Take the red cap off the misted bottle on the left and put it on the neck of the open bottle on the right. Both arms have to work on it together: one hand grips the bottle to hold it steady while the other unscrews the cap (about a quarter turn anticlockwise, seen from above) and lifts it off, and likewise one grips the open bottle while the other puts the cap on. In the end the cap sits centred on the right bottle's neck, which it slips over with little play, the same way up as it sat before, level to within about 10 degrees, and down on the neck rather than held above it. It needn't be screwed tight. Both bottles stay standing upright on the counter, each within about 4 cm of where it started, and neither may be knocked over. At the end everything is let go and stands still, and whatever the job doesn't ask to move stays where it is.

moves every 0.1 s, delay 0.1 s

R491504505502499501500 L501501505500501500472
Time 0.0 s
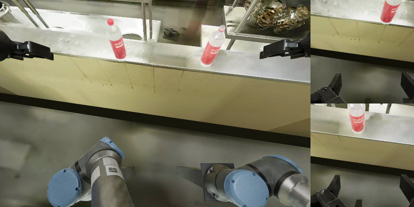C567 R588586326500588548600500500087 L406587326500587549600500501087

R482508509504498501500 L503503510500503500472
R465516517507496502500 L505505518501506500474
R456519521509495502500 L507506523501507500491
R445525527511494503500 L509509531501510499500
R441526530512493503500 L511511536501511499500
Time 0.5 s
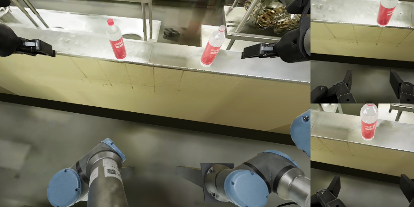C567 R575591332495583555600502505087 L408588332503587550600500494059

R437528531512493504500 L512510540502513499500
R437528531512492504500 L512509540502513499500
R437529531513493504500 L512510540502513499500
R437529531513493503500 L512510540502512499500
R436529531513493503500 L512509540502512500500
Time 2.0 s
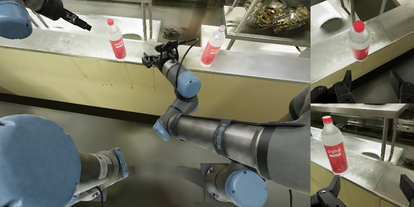C567 R490629374460536584591505541087 L423603385535583544580498440060

R436528531513493503500 L512510540502512500500
R437528532513493504500 L512511540502512499500
R438528535512492504500 L512510540502513499500
R444525535509494503500 L511509535501511499500
R450522535505497501500 L509508530501510499500
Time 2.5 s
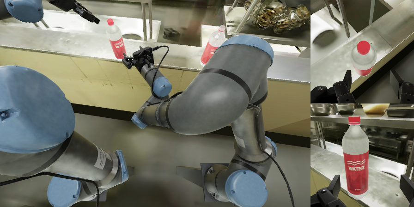C567 R462641388448517584585501552087 L428608403544581539567499426060

R465515530 L507506522501507499500
R474511526 L505504518501506500500
R489505515 L503502509
R495502507 L502501505
hold
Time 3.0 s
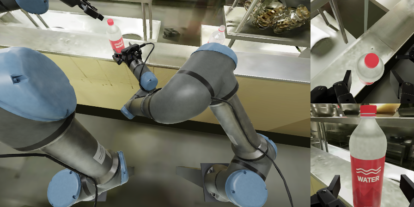C567 R448647399447514584585500553087 L431610411547581535560500420060

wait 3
R495497508 L502502501500500500492
R491494515 L505503502500500500492
R481494529 L510507504500500500493
R477498537 L513510505
R475502539 L514513505
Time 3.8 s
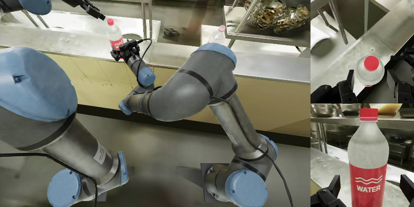C567 R444645406447514584585500553087 L433611412547581536560500420052

R480505533 L513513505
R485505524 L512515505
R489504519 L511516506
R494502509500500500460 L509515505
R498501503500500500460 L507513504
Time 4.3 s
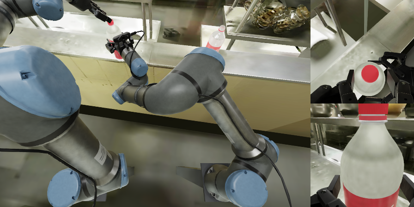C567 R437647418447514584585500553087 L438617415547581536560500420052

R500500499500500500460 L505509503
R500500499500500500460 L504508502
R500500499500500500460 L502505501
R500500499500500500460 L501503500
R500501500500500500460
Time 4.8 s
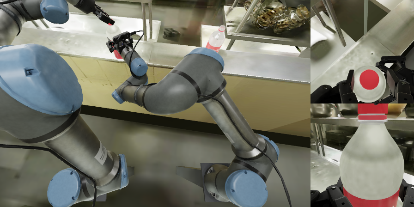C567 R436647419447514584585500553071 L440620416547581535560500420052

hold
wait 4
L499501501500500500460
L498501501500500500460
L498501501500500500460
L499500500500500500466
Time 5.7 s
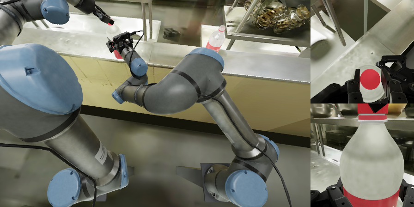C567 R436647419447514584584500553071 L440621416547581535560500420032

L500500500500499500469
L500500500500498500469
L499500500500491500469
L499499500500485500490
L499499500500475500490
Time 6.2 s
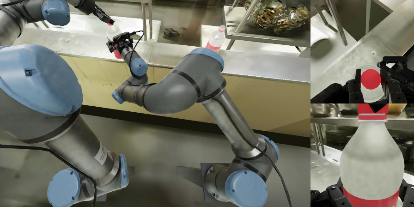C567 R436647419447514584584500553071 L440621416545581538564500424031

L499500501500470500490
L499500500500467500490
L498500500500467500490
L498499500500467500490
L499500500500466500490
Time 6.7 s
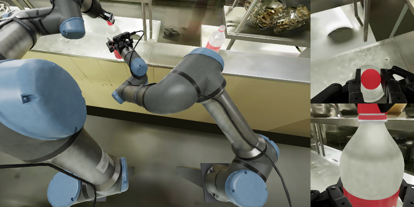C567 R436647419447514584585500553071 L439621416523580555592500461031

L499500500500467500490
L499500499500467500490
L499500499500467499490
L499500499500467499490
L499500500499467499490
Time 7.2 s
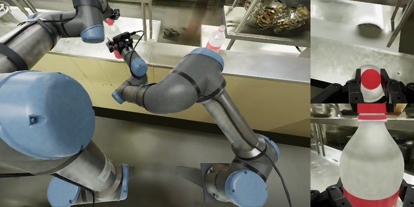C567 R436647419447514584584500554071 L438621416492580559599500513031

L500500499499467500490
L500498499499469500490
L500497499500471500490
L500492500500478500490
L501488500500482500490
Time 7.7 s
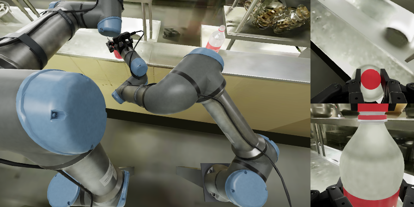C567 R436647419447514584584500554071 L438620416466581548582500558031

L501480500500491500490
L501476500500496500490
L500482501
L500488501
L500495501
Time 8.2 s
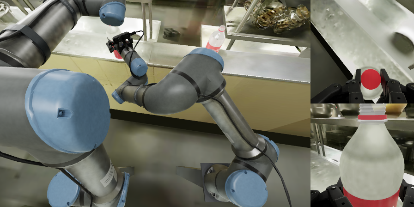C567 R436647419447514584584500554071 L438614416460581543574501567031

L500496501
L500496501
L500496501
L500497500
L500498500
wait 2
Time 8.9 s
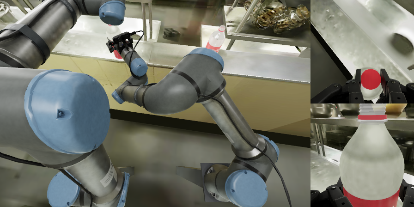C567 R436647419447514584584500554071 L438613416460581544575500567031

hold
R501500500500500500516 L507500499500501500490
R501500499500500500516 L514499498500503500490
R506499492500500500516 L527498495500505500490
R510497484500500500512 L534497494500506500490
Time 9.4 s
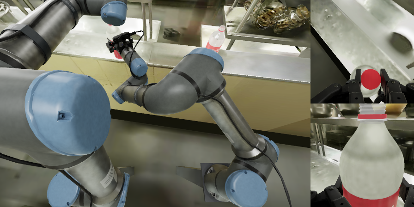C567 R437647418447514584584500554081 L441613416461581545576500565031

R519492470 L548497492500508500490
R523489461 L554496491500509500490
R536487450500501501500 L560495490500510500490
R544486446500502501500 L560494491500510499490
R559488452501505501500 L560495491500511499490
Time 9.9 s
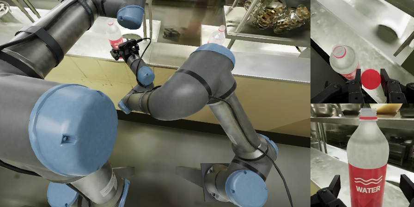C567 R447645403447515584585500553087 L463611412467581549584500555031

R567491463501508500500 L560497491500511500490
R575494478501510500500 L560498491500510500490
R578495486500510500500 L561498491500510500490
R579496492500509501500 L560499491500510500490
R580497492500509501500 L561500491500511500490
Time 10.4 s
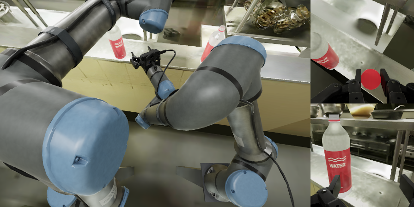C567 R478643390458515590591499542087 L490609408476581554591500541031

R579497491501509501500 L560500491500510500490
R580497491501510500500 L560500491500510500490
R579497491500510500500 L560500491500510500490
R580497491500510500500 L560501491500510500490
R580497491500509501500 L561501491499510500490
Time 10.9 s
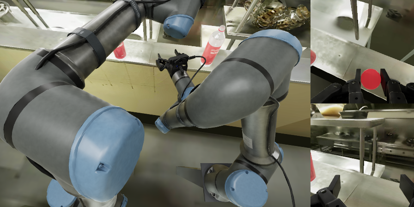C567 R514643386472515595596499529087 L516609404485580558597500526031

R580498491501509501500 L561502490499510500490
R579498491501509501500 L561502491499511500490
R579498491501509500500 L560503490500511500490
R579498491500509500500 L560503491500511500490
R579497491500509500500 L560504490500510500490
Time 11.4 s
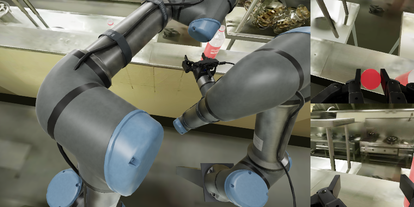C567 R550643382486514598599500515087 L543609399494581559600500509031

R573498493500508501500 L553504492500509500490
R568498496501507500500 L546504492500507500490
R548499505501504500500 L534503495500506500490
R533501513 L527503496499504500490
R513501512 L513503498
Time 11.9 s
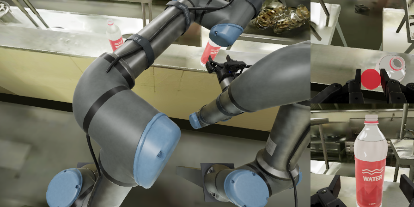C567 R578643381496514599600500504087 L564610396501580559600500497031

R507500506 L506502499
hold
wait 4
R498499510 L500502501
R496501520 L500503501
R495504538 L500504502
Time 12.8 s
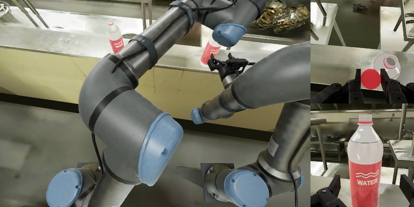C567 R581643385496514599600500504087 L567610396502581559600500496031

R495507547 L500505503
R497507549 L500507503
R498508541 L500507503
R499507530 L499506502
R499506523 L499508502
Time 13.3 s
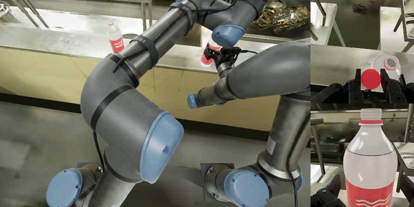C567 R579645404496514599600500504087 L567612397502581559600500496031

R499503512499500500460 L499507502
R500502505499500500460 L500506502
R500502499500500500460 L499505502
R500501499500500500460 L500504501
R500501499500500500460 L499503501
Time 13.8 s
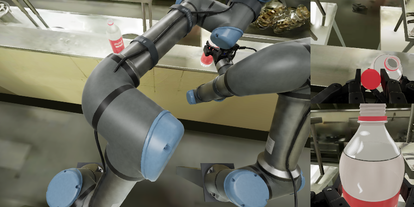C567 R579646409496514599600500504078 L567614398502581559600500496031

R500501499500500500460 L500503500
L500502500
L499502500
hold
hold
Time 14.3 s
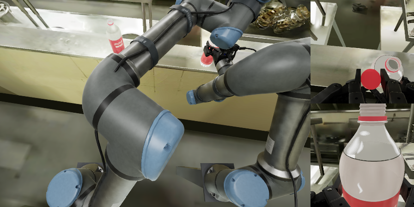C567 R579646408496514599600500504078 L567614398502581559600500496031

hold
hold
L508499504
L516498509
L526498515
L528500516
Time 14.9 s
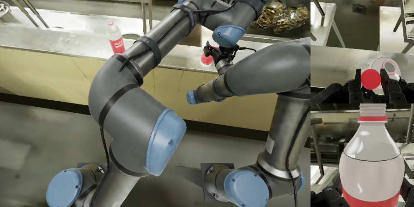C567 R579646408496513599600500504078 L570614400502581559600500496031

L526502514
L521504511
L512507506
L507508503
L502509500
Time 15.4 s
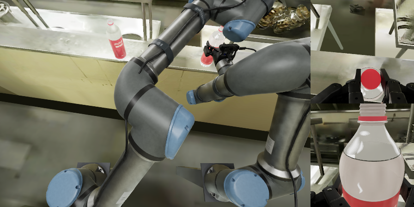C567 R579646408496513599600500504078 L579615405502581559600500496031

L502510500
L501511500500507500490
L501508500501513500490
L501507499500524500490
L502504499500529500490
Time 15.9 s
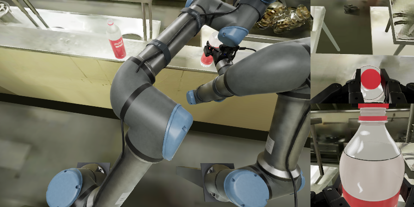C567 R579646408496514599600500504078 L579619405508581559599500486031

L502504499499534500490
L502505499500534500490
L501505498500535500490
L501504498500535500490
L501504498499535501490
